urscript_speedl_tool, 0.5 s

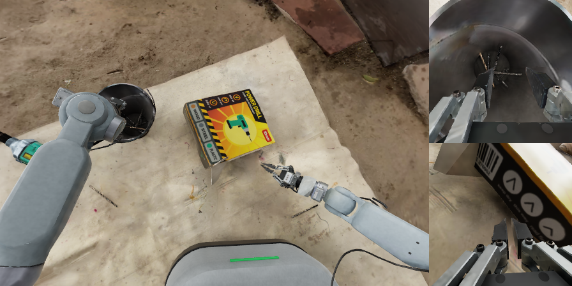R 302 772 52, -74 48 47, 35 -31 88, 9. L -253 654 222, -17 92 36, 45 -25 86, 43. Camera 852, 12 98 18, 99 -12 0

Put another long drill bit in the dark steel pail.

speedl(in_tool([-0.058, -0.033, -0.121, 0.35, -0.15, -0.13]), a=5) # right
rq_move(183) # right
speedl(in_tool([0.037, 0.009, -0.117, 0.00, 0.02, 0.01]), a=5) # left
rq_move(139) # left
